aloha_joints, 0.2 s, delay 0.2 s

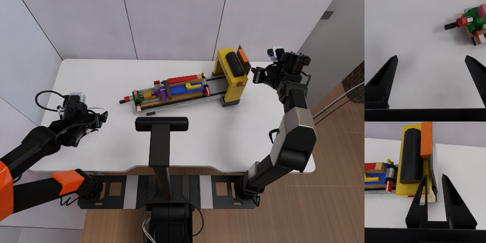R joints -14 88 -75 20 29 -6, 387 -338 242, 81 29 -52, 23 -96 -18, 20. L joints -34 59 -48 29 26 -22, 223 275 184, 76 -2 -65, -1 -100 3, 96. Camera -178 -37 896, 46 -2 -89, -1 -100 2
[-0.590, 1.032, -0.845, 0.513, 0.450, -0.380, 0.99, -0.239, 1.531, -1.304, 0.344, 0.500, -0.108, 0.21]

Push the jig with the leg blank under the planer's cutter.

[-0.592, 1.032, -0.845, 0.513, 0.451, -0.380, 1.00, -0.180, 1.583, -1.280, 0.258, 0.450, -0.078, 0.20]
